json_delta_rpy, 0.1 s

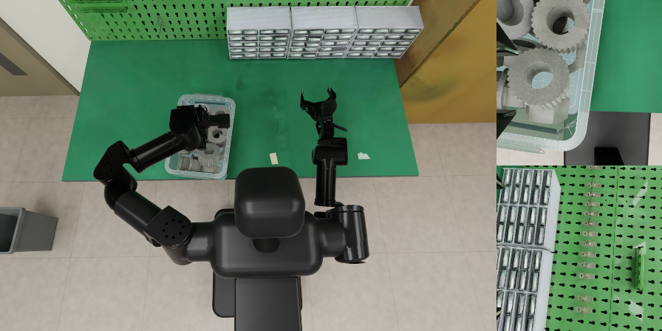R 622 -257 305, 99 12 0, 12 -99 7, 106. L 420 220 230, -9 -6 -99, -100 0 9, 56. Camera -34 40 1261, 32 0 -95, -3 -100 -1

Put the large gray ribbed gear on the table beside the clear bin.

{"left": {"position": {"x": -3.5, "y": -0.5, "z": -7.6}, "rotation": {"roll": 0.6, "pitch": 0.9, "yaw": -1.1}, "grip": 0.52}}
